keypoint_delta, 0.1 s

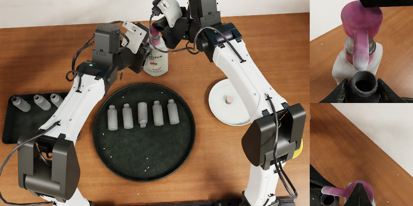R -9 617 492, -71 50 50, 57 -1 82, 0. L -44 684 458, 55 55 63, 78 -5 -63, 31. Camera 891, -2 93 37, 100 2 0

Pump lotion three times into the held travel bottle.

R500496502498503494503503501 L498500498476501519524498480
